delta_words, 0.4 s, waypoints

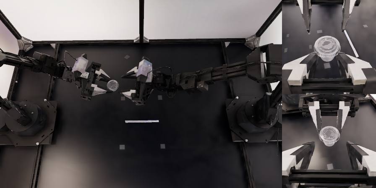R -71 734 360, -91 39 17, 18 1 98, 60. L -119 767 365, 92 35 -17, -18 -1 -98, 32. Camera 881, 0 92 40, 100 0 0

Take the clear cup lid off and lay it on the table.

R left 4 down 1 away 1 tipaway 0 close 5 L right 0 tipaway 0 close 10
